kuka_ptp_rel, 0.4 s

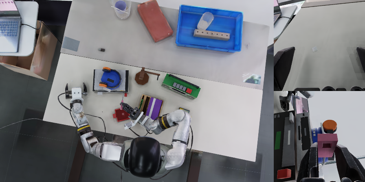R joints -83 -22 113 -27 11 45 -55, 227 130 135, 49 87 7, 10 -13 99, 20. L joints -4 34 27 17 -10 15 -15, 310 410 31, 87 32 -36, 24 -94 -25, 81. Camera 106 41 1333, 16 2 -99, 14 -99 0

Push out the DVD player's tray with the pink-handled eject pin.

R: PTP_REL {A1 -7.21, A2 2.28, A3 4.32, A4 0.59, A5 0.07, A6 0.84, A7 7.93}
R: GRIP(8.2)
